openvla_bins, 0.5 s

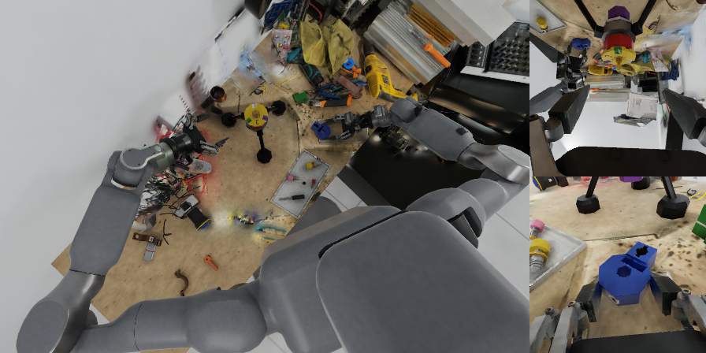R 237 -179 1110, -85 16 50, -11 -99 13, 56. L -138 -155 853, 65 -45 62, -60 -80 5, 87. Camera 1094, 0 -12 -99

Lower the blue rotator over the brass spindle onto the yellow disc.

125 127 112 127 127 132 44 128 128 128 128 128 128 255
